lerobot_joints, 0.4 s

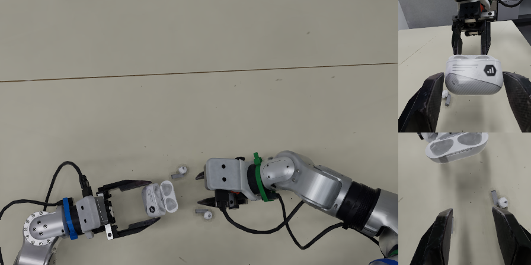R joints -56 -57 63 -17 47 27 36, 236 5 64, -3 77 -64, 100 2 -1, 35. L joints -4 51 -23 5 -44 -30 -64, 216 94 90, 22 -97 -5, -97 -21 -12, 54. Camera 81 17 940, 28 -1 -96, -4 -100 0
{"right_j1.pos": -56.3, "right_j2.pos": -56.6, "right_j3.pos": 62.8, "right_j4.pos": -17.0, "right_j5.pos": 46.6, "right_j6.pos": 26.7, "right_j7.pos": 35.6, "right_grip.pos": 43, "left_j1.pos": -4.3, "left_j2.pos": 51.0, "left_j3.pos": -23.4, "left_j4.pos": 4.6, "left_j5.pos": -44.1, "left_j6.pos": -29.6, "left_j7.pos": -63.7, "left_grip.pos": 66}

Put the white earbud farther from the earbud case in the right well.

{"right_j1.pos": -61.5, "right_j2.pos": -47.6, "right_j3.pos": 65.0, "right_j4.pos": 0.3, "right_j5.pos": 40.8, "right_j6.pos": 22.0, "right_j7.pos": 45.2, "right_grip.pos": 45, "left_j1.pos": -4.1, "left_j2.pos": 51.4, "left_j3.pos": -23.0, "left_j4.pos": 4.4, "left_j5.pos": -44.1, "left_j6.pos": -29.7, "left_j7.pos": -63.3, "left_grip.pos": 15}
